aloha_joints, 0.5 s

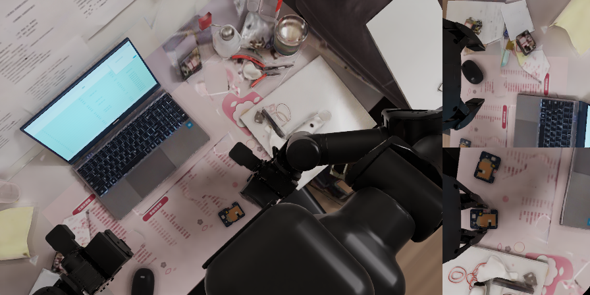R joints 14 -44 40 -119 -93 45 -67, 162 -164 11, 8 1 -100, 13 -99 0, 49. L joints -15 65 -45 -110 129 47 68, 290 280 96, 2 0 -100, 3 -100 0, 105. Camera 164 0 1205, 13 -12 -98, -70 -72 0
[-0.265, 1.130, -0.790, -1.919, 2.254, 0.828, 1.178, 1.00, 0.252, -0.776, 0.696, -2.082, -1.623, 0.784, -1.173, 0.47]

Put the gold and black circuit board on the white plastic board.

[-0.265, 1.130, -0.790, -1.919, 2.254, 0.828, 1.178, 1.00, 0.275, -0.871, 0.622, -2.220, -1.769, 0.784, -1.268, 0.29]
